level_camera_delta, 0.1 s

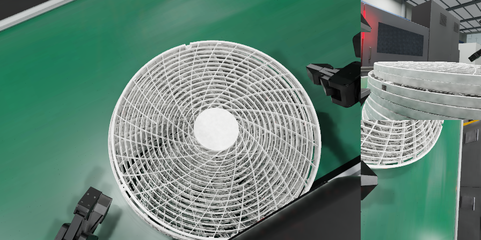R 298 672 355, -44 64 63, 82 0 57, 0. L -161 697 87, 42 0 91, 5 100 -2, 77. Camera 836, 0 94 34, 100 0 0

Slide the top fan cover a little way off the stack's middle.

R497501502500501500500 L505501503502504506499
